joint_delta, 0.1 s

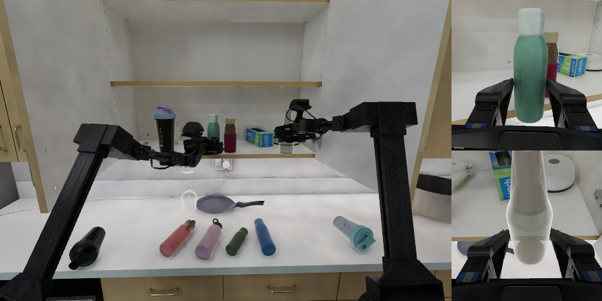R joints -1 21 -12 2 11 -2, 660 -308 420, 93 -2 -36, -3 -100 0, 58. L joints -24 37 -17 -5 -31 5, 662 1 426, 91 -37 17, -38 -93 1, 48. Camera -286 13 627, 96 -7 -25, -7 -100 0

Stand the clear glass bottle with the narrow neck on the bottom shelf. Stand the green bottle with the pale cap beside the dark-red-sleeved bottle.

R501503496506503492478 L500500500500500500483
